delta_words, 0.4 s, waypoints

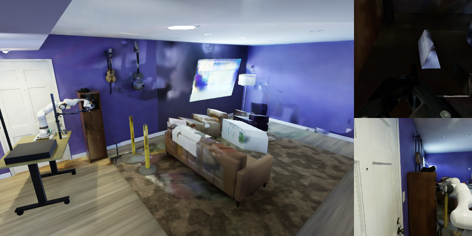R -1750 970 3568, -57 37 74, 79 0 61, 55. Camera 1035, 0 31 95, 100 0 0

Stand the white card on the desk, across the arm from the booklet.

R down 9 away 8 tipaway 0 open 1
